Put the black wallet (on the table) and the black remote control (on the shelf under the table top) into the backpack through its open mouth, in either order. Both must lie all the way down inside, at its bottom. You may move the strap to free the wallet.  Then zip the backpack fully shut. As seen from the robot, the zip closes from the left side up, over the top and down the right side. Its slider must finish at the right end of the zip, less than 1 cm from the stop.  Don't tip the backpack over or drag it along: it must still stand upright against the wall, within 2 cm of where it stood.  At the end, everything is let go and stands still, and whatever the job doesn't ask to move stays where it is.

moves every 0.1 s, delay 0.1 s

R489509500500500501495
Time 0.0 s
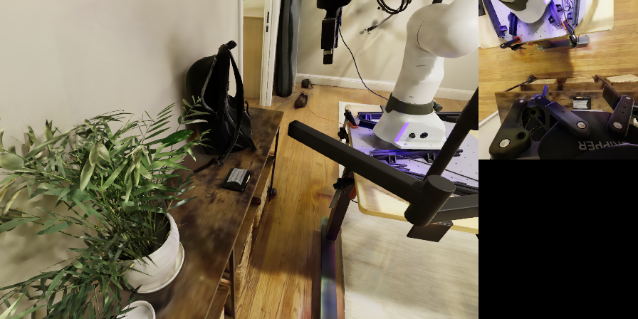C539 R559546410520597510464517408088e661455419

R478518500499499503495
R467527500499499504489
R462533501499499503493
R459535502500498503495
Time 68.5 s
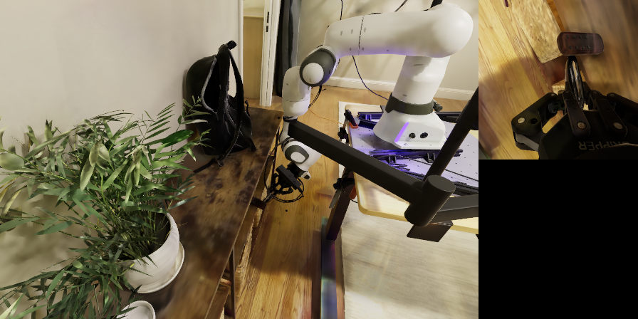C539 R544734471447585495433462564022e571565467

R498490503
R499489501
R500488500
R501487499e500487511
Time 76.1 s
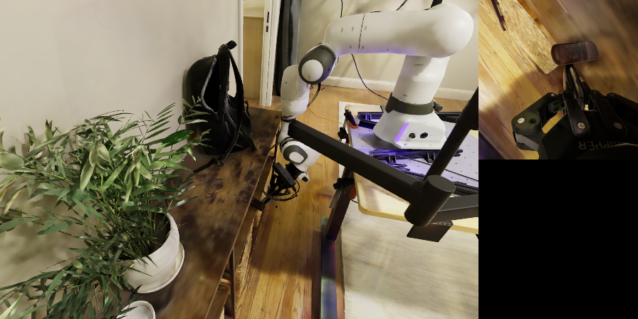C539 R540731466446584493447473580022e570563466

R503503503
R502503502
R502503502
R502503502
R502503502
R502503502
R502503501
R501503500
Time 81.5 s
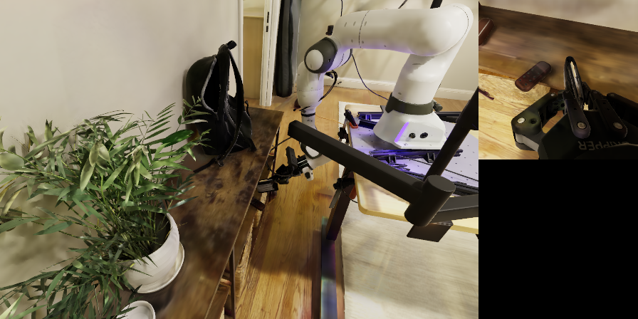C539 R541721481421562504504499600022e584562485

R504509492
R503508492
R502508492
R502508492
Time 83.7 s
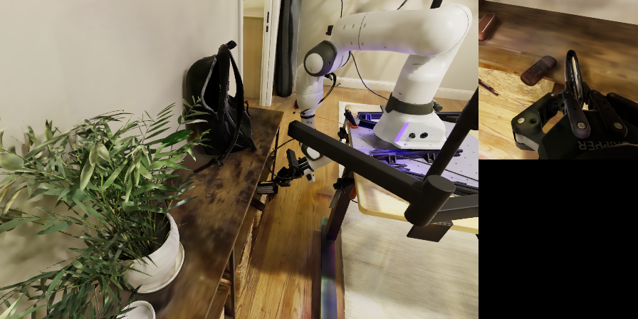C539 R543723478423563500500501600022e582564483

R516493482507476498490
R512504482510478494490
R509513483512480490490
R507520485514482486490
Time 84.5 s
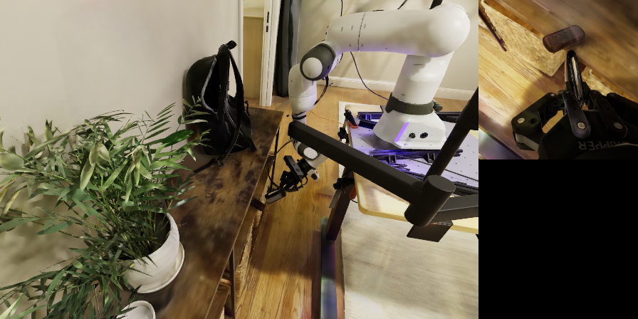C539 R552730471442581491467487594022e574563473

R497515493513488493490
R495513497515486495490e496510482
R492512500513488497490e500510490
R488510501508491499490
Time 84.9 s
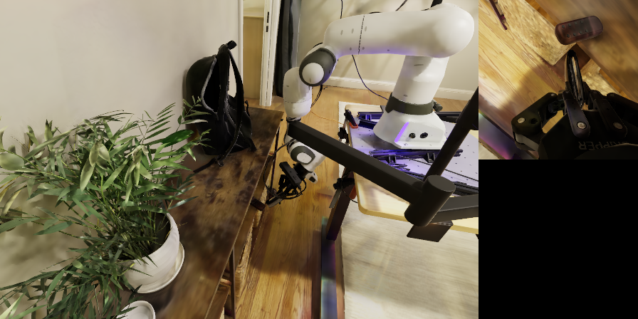C539 R552734467451587495456480587022e570564465

R487508501505495501490
R487506502503497502490
R488506501503497502490
R489505501503498501490
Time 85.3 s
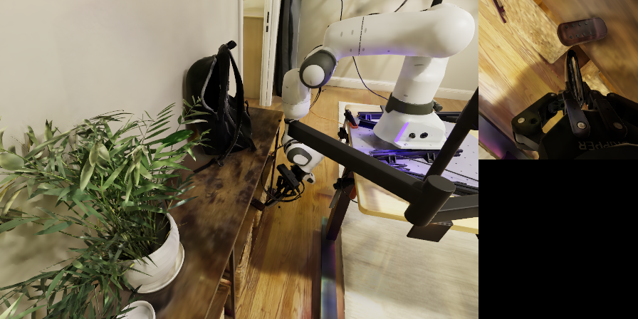C539 R549735467452588496452478585022e570565463

R489504500503498501490e506506505
R488503499502498501490e506505506
R488503499502498502490
R489503501502498502490
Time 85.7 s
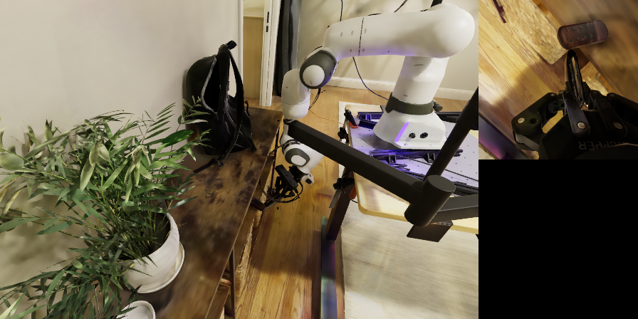C539 R547736466452588496452478585022e570566463

R492503503502498502490
R494503503502498502490
R495502503502498502490
R495502503502498502490
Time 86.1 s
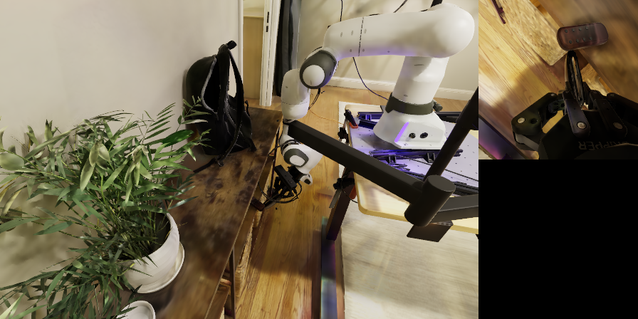C539 R546736466452588496452477585022e570566463

R495502503502498502490
R496502503
R497502503
R499501501
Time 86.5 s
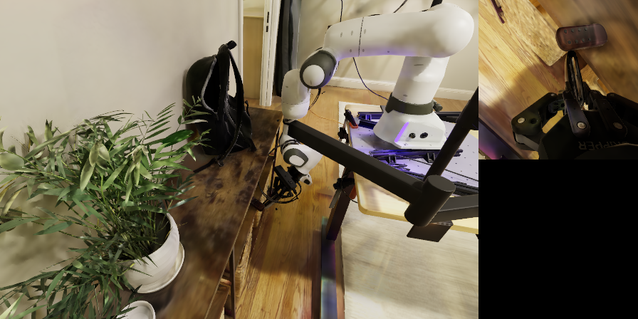C539 R545736466451587497451476584022e571567464

hold
hold
hold
hold
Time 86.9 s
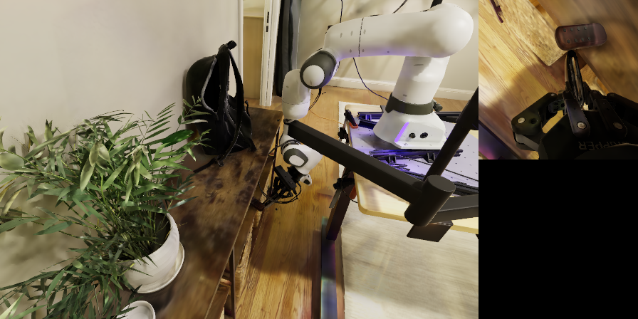C539 R545737467451587497451475583022e571567465

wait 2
R501500502503496499490
R502500505507492499490
R501500505510489499490
R499501504511488498490
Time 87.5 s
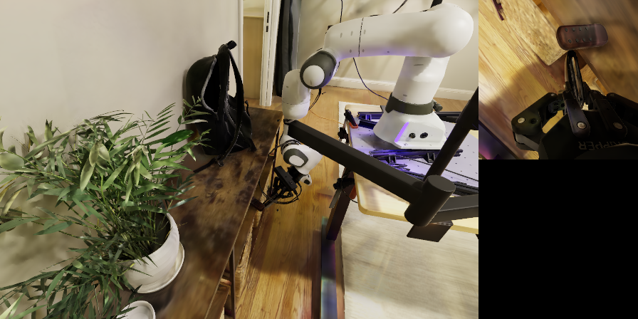C539 R545737467451587498447473580022e571567464

R496500500508491499490
R494500498505494499490e497500493
R494500498503497500490e500500499
R495500501
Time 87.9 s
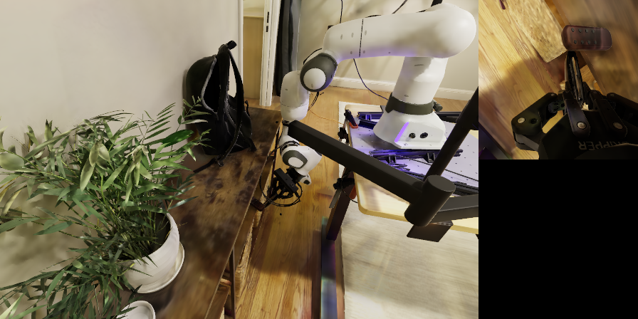C539 R544737466452588499440467573022e570567461

R497500502
R498500503
R499501503
R500501503
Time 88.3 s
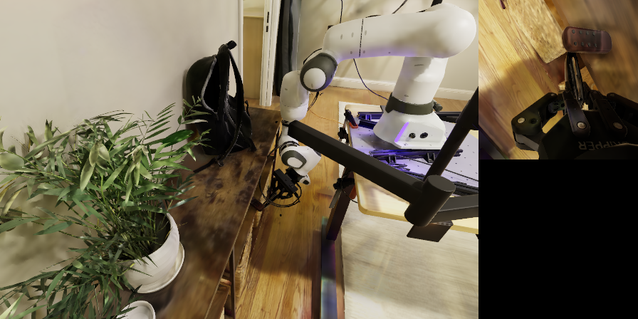C539 R543737466452587500439467572022e570567461

R500501503
R500501503
R500500503
R501500502
hold
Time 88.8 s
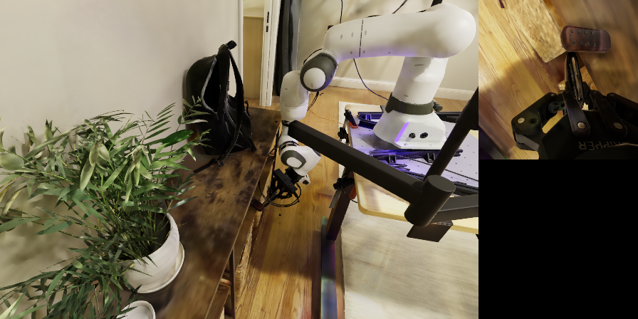C539 R543737467452588501440467573022e570568461

hold
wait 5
R499493498
R499486497
R497479495
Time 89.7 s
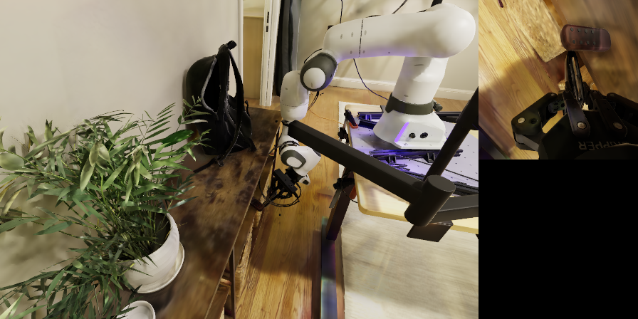C539 R543737467452588501440466573022e570567461

R495473492
R496474493
R497478495
R499483497
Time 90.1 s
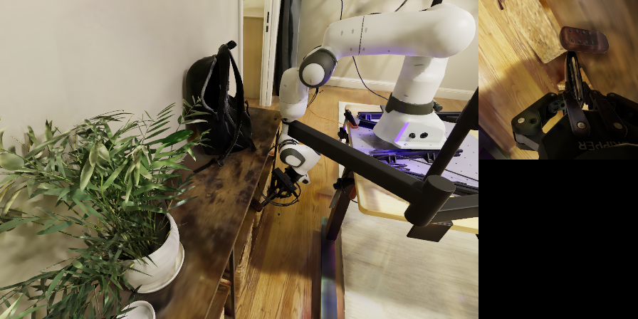C539 R542734465452588501440466573022e569565462

R501487497
R502489497
R502490497
R501491498
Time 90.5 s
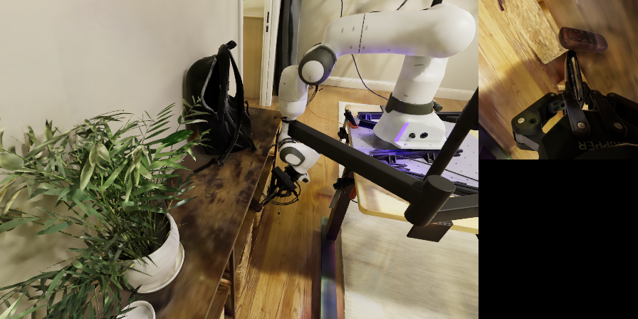C539 R542732465453588501440467573022e568562462

R499493498
R499496499
hold
hold
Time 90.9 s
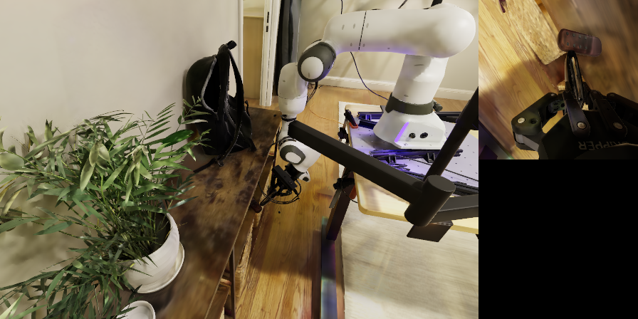C539 R542729464452588500440467573022e567560462

R501502502
R500502502
R500502502
R500502501
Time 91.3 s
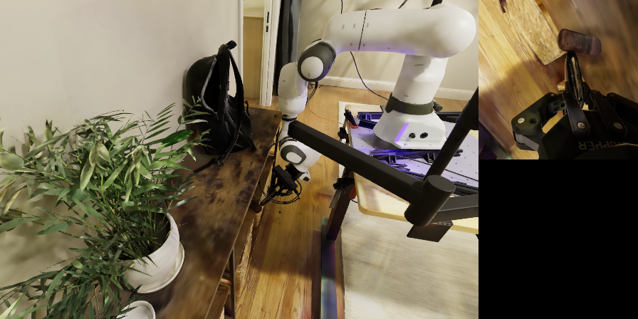C539 R542729464452588501440467572022e567560462

R499502500
R499502500
R499502500
R499502500
R504499503
R508497505
R513485505
R517474504
R517455494497500498490
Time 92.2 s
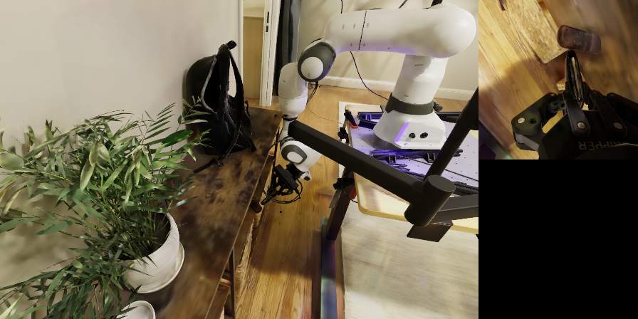C539 R544729466452588501440466572022e566558462

R516439486495500497490
R513425474492499495490
R510417463488498494490
R508434468489498495490
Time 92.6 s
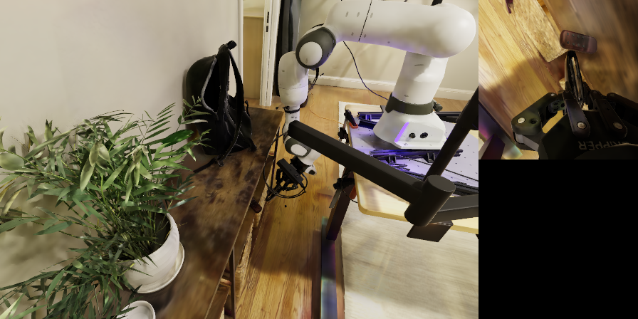C539 R548715461455590498438471573022e563545464

R507432466488496494490
R508431465487495494490e504433507
R506424460485493493490e508428507
R502418459485492494490
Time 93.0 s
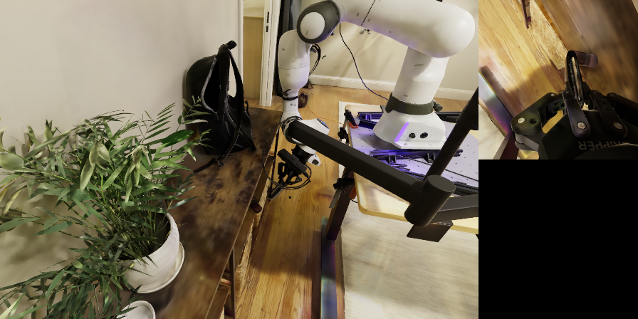C539 R549699451461591486434483574022e563528465

R500434471489494496490
R497432474490492498490
R496431475490490498490
R493424471489486500490
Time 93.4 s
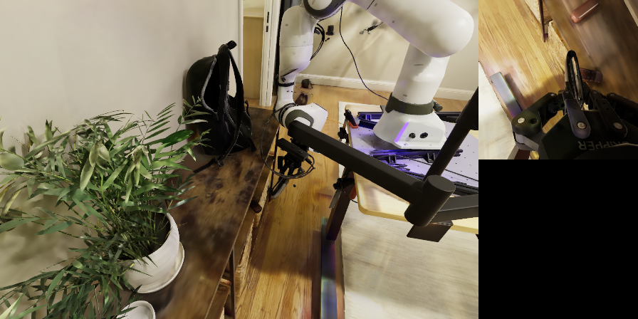C539 R547682441466590474429493570022e566512466

R488418471490483502490
R486415472492480505490e534430502
R488414473494477507490e537428495
R493417474495475509490
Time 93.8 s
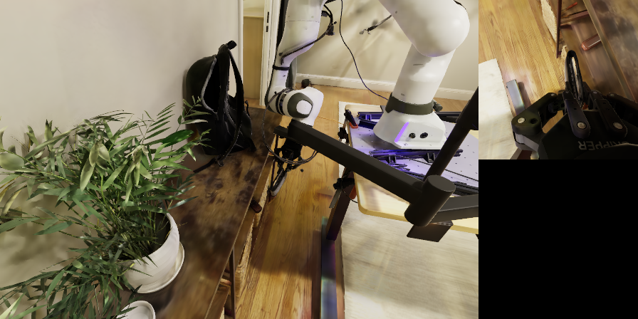C539 R542664432468586460419497558022e572500468

R497420473496474510490
R501426476497474512490
R504431478497475513490
R506436479496475513490
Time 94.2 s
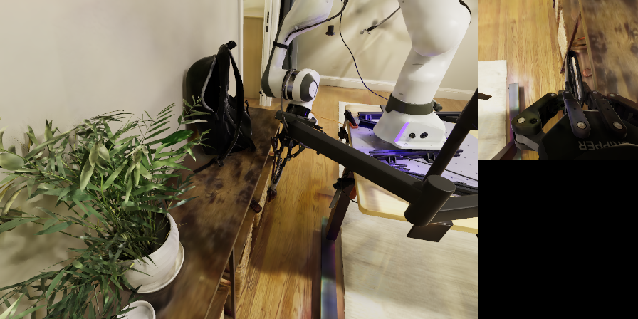C539 R539644423471581448407490536022e580484465

R507440479496475513490
R508443479497474513490e537454469
R509446480498474513490e536458467
R510449480499473512490
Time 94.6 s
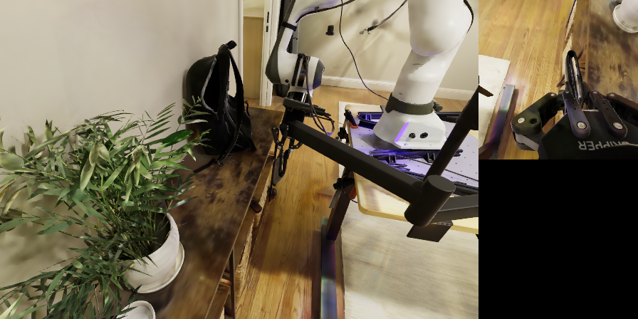C539 R539629416475574438403478513022e588473459

R510452481500472511490
R510456482501472510490
R509459484503471509490
R509464486504471508490
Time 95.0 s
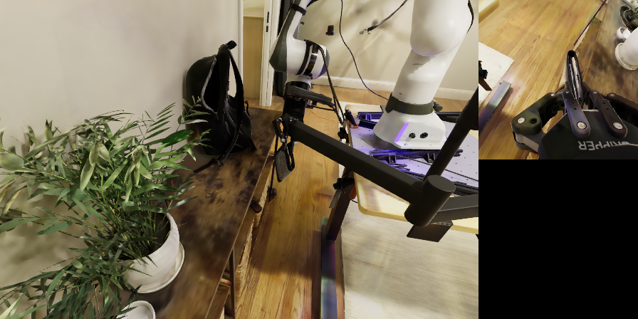C539 R540618410484571431406467488022e595465452

R508467488506471508490
R506470491507472507490
R504473493508472506490
R501475496509472506490
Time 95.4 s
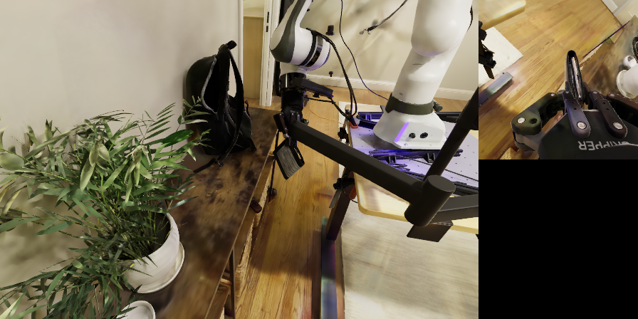C539 R542610405497573432417460462022e600460445

R497477498510472506490
R494479500511472506490
R492481501511473505490
R490483503512473505490
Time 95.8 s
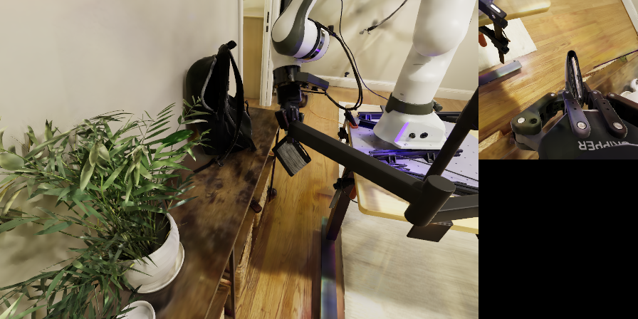C539 R542606404511580441436460434022e603458440

R489485505512473505490
R489488507512473505490
R489490508513473504490
R489492510513473503490
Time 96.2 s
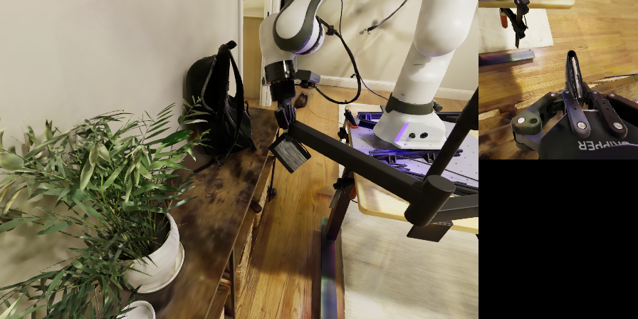C539 R540604404520586453455465418022e604457438

R488493511513473503490
R487496512512473503490
R486499514512474502490
R486502515512475501490
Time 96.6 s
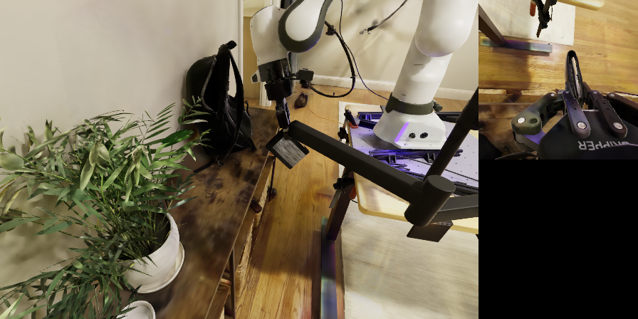C539 R538603407527592473484476404022e603458436

R486503515511477500490
R487503514509481500490
R487503513508483500490
R487503513508485500490
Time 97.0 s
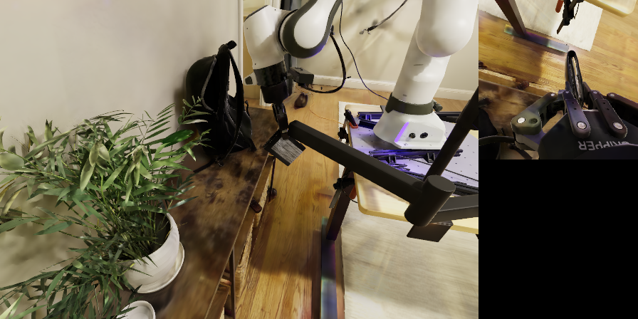C539 R536604409530594486502484401022e600459436

R487502514508485500490
R487502513508486500490
R488500510506490499490
R489499508504494499490
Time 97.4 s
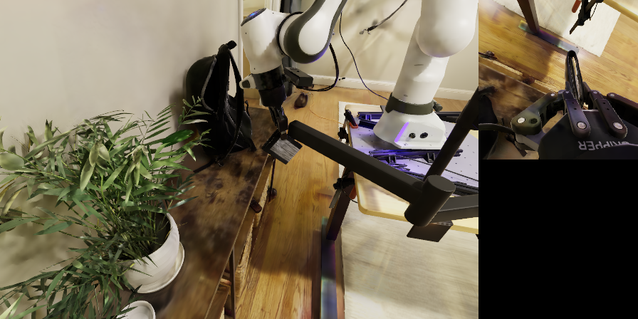C539 R535606412530595496517491402022e598460436

R490498507503497499490
R491497507503498500490
R491497507503498500490
R492497507503498500490
